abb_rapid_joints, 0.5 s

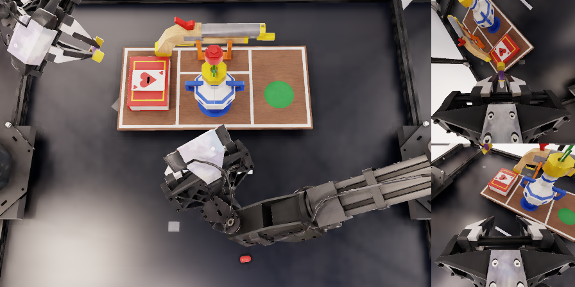R joints 15 30 7 -66 58 115, 30 46 84, 68 41 -61, 51 -86 0, 58. L joints 59 -18 48 -40 44 128, 206 229 140, 6 -56 -82, -71 56 -43, 14. Camera -131 -2 693, 27 1 -96, 0 -100 -1
T_ROB_R: MoveAbsJ [15.2,30.0,7.1,-65.6,58.2,114.9], vmax, fine, tool0;
T_ROB_R: g_MoveTo 58.0;
T_ROB_L: MoveAbsJ [59.1,-17.8,48.2,-39.9,44.5,128.1], vmax, fine, tool0;
T_ROB_L: g_MoveTo 13.5;

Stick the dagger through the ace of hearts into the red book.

T_ROB_R: MoveAbsJ [16.1,32.7,3.5,-65.9,61.1,116.4], vmax, fine, tool0;
T_ROB_R: g_MoveTo 58.4;
T_ROB_L: MoveAbsJ [61.8,-15.9,51.6,-74.5,51.3,130.0], vmax, fine, tool0;
T_ROB_L: g_MoveTo 0.5;
